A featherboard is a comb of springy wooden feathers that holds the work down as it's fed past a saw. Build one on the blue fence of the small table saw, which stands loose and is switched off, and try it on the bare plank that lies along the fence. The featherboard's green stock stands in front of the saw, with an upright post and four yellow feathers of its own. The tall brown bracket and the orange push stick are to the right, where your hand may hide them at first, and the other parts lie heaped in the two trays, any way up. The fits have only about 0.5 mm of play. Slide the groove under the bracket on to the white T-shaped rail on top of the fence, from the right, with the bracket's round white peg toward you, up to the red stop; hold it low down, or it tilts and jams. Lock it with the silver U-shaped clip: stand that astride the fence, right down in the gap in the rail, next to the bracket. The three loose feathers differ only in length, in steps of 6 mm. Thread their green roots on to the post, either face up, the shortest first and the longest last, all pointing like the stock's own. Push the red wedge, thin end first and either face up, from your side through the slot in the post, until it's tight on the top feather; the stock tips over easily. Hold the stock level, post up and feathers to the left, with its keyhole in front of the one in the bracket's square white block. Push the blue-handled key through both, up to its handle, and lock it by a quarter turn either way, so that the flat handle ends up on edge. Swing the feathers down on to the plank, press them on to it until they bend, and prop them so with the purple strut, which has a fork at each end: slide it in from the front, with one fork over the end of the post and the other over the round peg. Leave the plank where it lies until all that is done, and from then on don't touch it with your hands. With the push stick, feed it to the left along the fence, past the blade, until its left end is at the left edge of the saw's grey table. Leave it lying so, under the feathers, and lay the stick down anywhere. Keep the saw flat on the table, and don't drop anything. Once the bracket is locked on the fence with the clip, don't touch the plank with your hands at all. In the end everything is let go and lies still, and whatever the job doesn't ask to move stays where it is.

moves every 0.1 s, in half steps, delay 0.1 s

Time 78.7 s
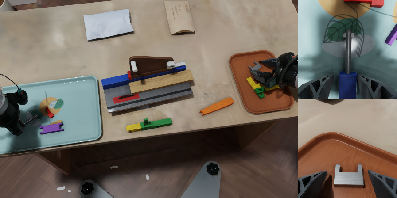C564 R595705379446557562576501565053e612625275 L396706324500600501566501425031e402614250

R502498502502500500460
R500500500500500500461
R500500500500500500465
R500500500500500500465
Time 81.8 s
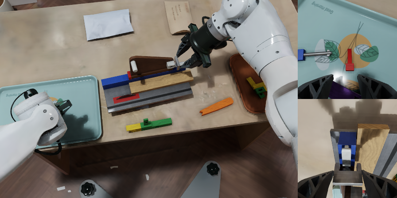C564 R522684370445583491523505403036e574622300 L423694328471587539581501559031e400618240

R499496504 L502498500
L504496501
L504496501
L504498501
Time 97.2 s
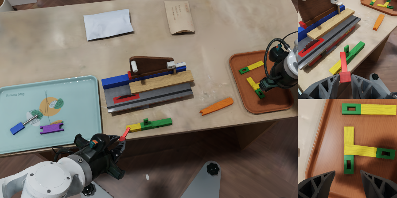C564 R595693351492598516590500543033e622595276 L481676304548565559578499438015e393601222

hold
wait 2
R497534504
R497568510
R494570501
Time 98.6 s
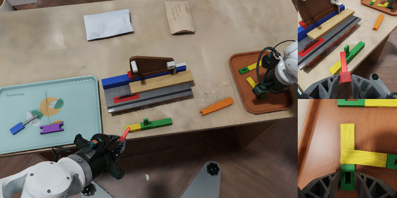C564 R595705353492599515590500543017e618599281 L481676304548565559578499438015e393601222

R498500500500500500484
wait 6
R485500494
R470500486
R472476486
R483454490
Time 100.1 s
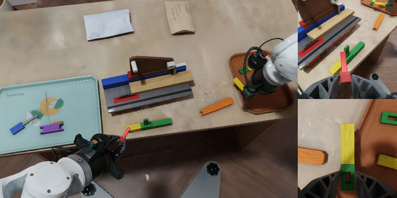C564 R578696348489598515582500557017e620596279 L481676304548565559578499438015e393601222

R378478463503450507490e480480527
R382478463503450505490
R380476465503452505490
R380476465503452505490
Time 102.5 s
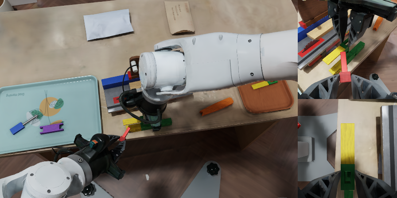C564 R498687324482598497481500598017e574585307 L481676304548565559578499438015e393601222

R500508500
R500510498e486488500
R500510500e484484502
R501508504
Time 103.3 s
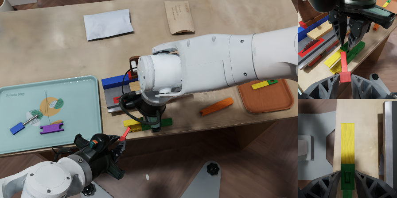C564 R499690324483599497480500598017e571584308 L481676304548565559578499438015e393601222

hold
R500508500
R500518500498500498490
R500534500
R500544498496500497490
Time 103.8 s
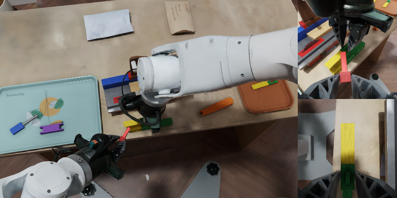C564 R498692324484599496481500598017e570585308 L481676304548565559578499438015e393601222

R502540498
R502530500
R500516500
R500506500
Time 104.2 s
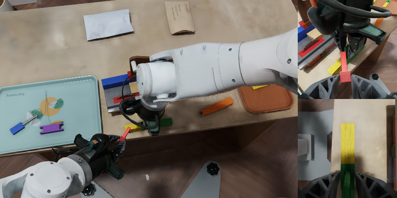C564 R498699324485599495481502598017e568589308 L481676304548565559578499438015e393601222

R500502500500500500514
R500502500500500500514
R500502500500500500511
hold
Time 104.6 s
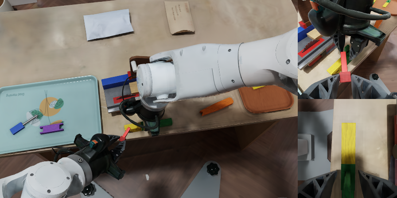C564 R498700324485599495481502598028e568589308 L481676304548565559578499438015e393601222

hold
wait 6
R518482503
R533466507
R571466524
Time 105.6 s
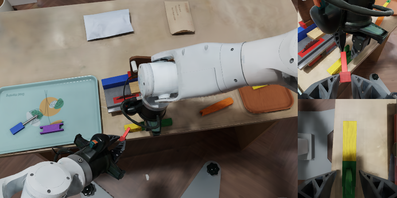C564 R500698324485599495480502598029e570588308 L481676304548565559578499438015e393601222

R598476534500498498500
R619488543501498494500
R621494545503496496500
R625498546503498496500
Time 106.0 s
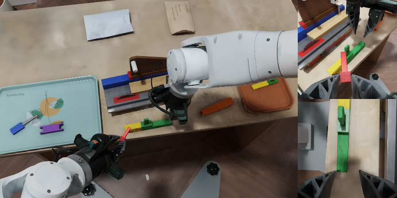C564 R520694332486599495477501597029e582581305 L481676304548565559578499438015e393601222

R625498546501498496500e566498475
R625498548501498496500e562504474
R623498548501500496500
R623498546
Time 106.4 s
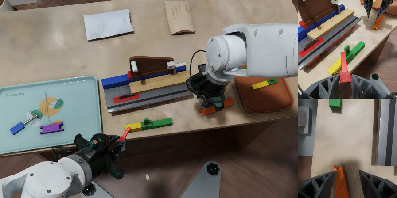C564 R545694341489599496474501596029e594580300 L481676304548565559578499438015e393601222

R622496550503500496500
R626498548503498496500
R625498548503498496500e533520482
R626498548501500494500e528526486
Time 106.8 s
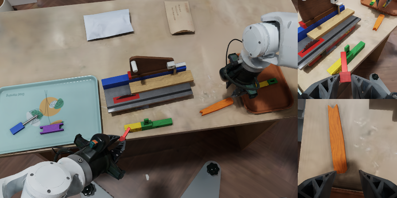C564 R570693351491600497470501595029e600581297 L481676304548565559578499438015e393601222

R621500545501500496500
R621498547502498498500
R625500546503498496500
R608502537
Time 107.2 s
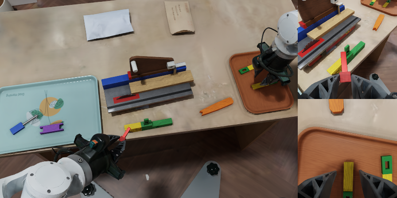C564 R597693362493600498467500594029e603587296 L481676304548565559578499438015e393601222

R583502528
R542500516
R513500506
R496500499
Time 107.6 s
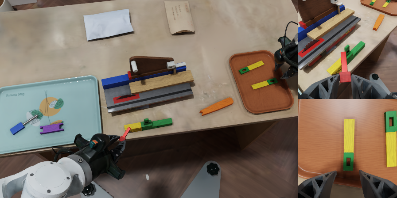C564 R608693366495600498468500595029e601592297 L481676304548565559578499438015e393601222

hold
hold
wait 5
R496524499503500494508
R494550499503502490508
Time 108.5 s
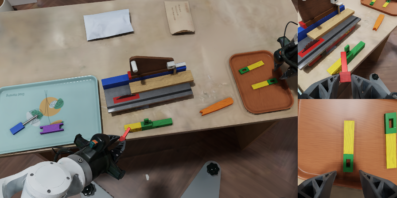C564 R608694366496600500469499595033e600593297 L481676304548565559578499438015e393601222

R491558491499502492505
R497550493
R500536498
R500528498
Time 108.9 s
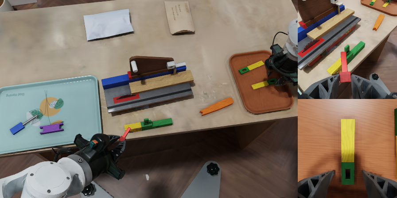C564 R607703365500600499470500595037e598596299 L481676304548565559578499438015e393601222

R498516502
R498506502
R496502501502500500462
R496502499500500500462
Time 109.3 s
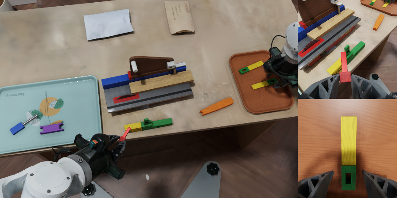C564 R607706365500600500470500595023e597599299 L481676304548565559578499438015e393601222

R500500500500498500477
R502500500500498498484
R500502500500500498484
R500500500500500500484
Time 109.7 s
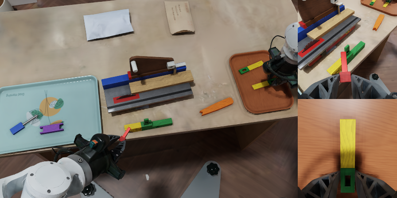C564 R607706365500600500469500595017e597598299 L481676304548565559578499438015e393601222

hold
hold
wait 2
R498478500
R496454499
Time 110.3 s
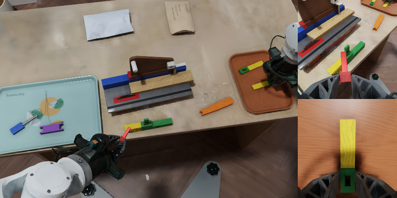C564 R606705365500600500469500595017e598597299 L481676304548565559578499438015e393601222

R458450486
R418458468500504500490
R381470457
R375474454500500502490
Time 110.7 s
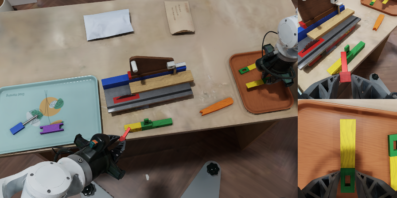C564 R596697361501600500472501596017e602588297 L481676304548565559578499438015e393601222

R372478450500502502490e509480491
R367476453e503490496
R363476452499502506490
R365476453
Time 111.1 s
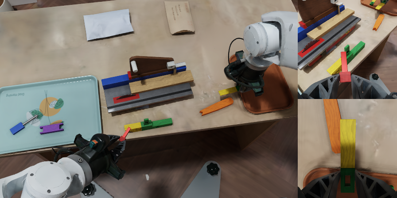C564 R570693351501600499475501597017e602583296 L481676304548565559578499438015e393601222

R367476455502500502490
R369476453502500502490
R370476451500500502490
R370478451500502502490e450516525
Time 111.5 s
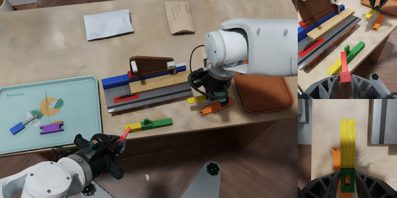C564 R541688340501600500478500598017e593582301 L481676304548565559578499438015e393601222

R368482451e442524526
R366488449497502504490
R366498451
R369506453500502502490
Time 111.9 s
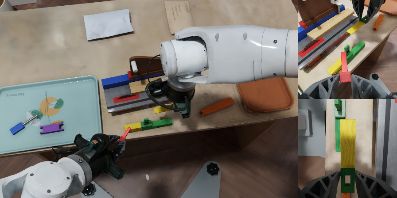C564 R518685332500600500480500598017e582585305 L481676304548565559578499438015e393601222

R391508458
R410508465
R452504483e457498504
R486502496
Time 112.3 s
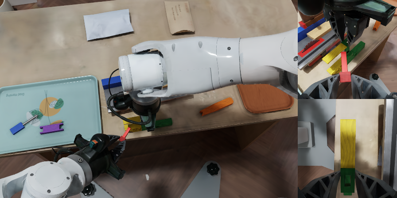C564 R498687324499600499481501598017e568590308 L481676304548565559578499438015e393601222

R503500507
hold
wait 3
R502502502
R502506502
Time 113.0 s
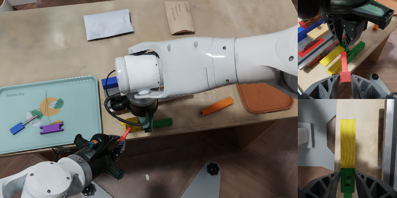C564 R497687324499600499481500598017e566590308 L481676304548565559578499438015e393601222

R504508501
R502510500e490480501
R502512498e484474500
R505508507
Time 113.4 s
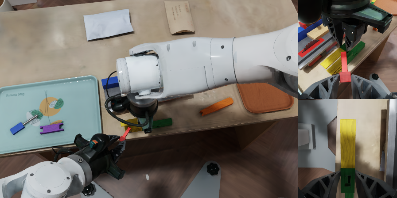C564 R497688323499600499481501598017e565588308 L481676304548565559578499438015e393601222

R504508503
R500508500
R500508498e488484498
R500506498e490482499
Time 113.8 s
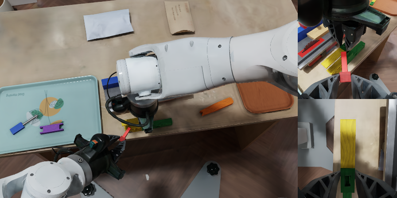C564 R497690324499600499481501598017e563587308 L481676304548565559578499438015e393601222

R503500507
hold
hold
hold
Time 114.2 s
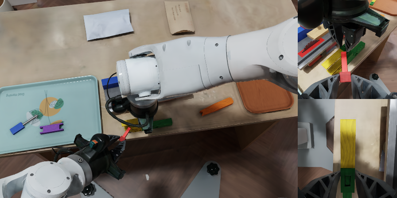C564 R498690324499600499481500598017e561586308 L481676304548565559578499438015e393601222

hold
R500514500
R500530500502500498490
R502542498
R501544496e470508500
R500528498e474496498
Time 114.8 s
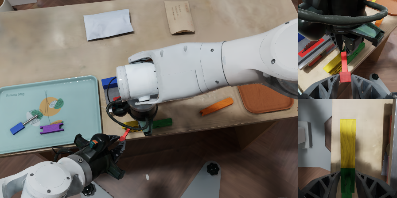C564 R497697324499600500481500598017e560588308 L481676304548565559578499438015e393601222

R505508505
R505502505502500498514
R504502503502500498514
R504502501500500498510
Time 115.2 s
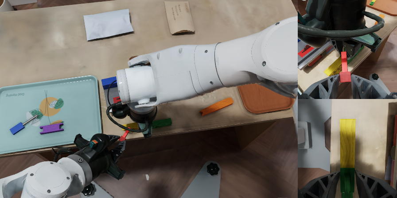C564 R497698324500600501481499598023e557587308 L481676304548565559578499438015e393601222

hold
hold
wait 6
R516482502
R531466506
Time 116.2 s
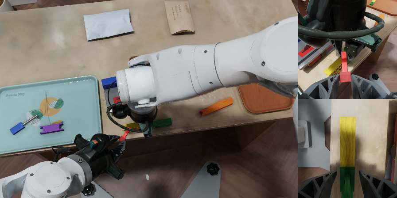C564 R498698324501600500480500598029e558587308 L481676304548565559578499438015e393601222

R553468524504526501505
R566478536506550501505e565486497
R571490538503564505500e572504494
R576496547506570503500
